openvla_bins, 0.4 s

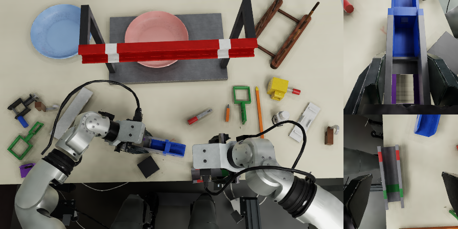R 97 110 712, -38 23 90, -3 -97 24, 77. L -66 77 793, 75 34 57, -20 94 -29, 38. Camera 830, 0 -28 -96

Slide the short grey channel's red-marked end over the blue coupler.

149 144 146 125 173 100 217 128 128 128 128 128 128 0
